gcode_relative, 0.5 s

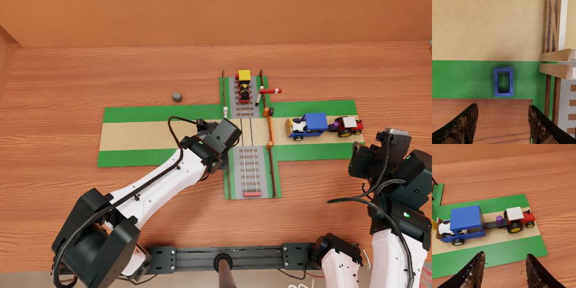R 262 -350 184, 80 -17 -58, -21 -98 -1, 37. L 284 49 66, 32 -1 -95, 1 -100 2, 51. Camera 61 35 795, 34 -1 -94, -3 -100 0

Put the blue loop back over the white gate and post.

T1 G91 G1 X0.5 Y0.1 Z0.8 A-0.2 B0.1 C0.0 S36.7
T2 G91 G1 X0.7 Y0.8 Z-0.6 A0.0 B0.0 C0.0 S51.0
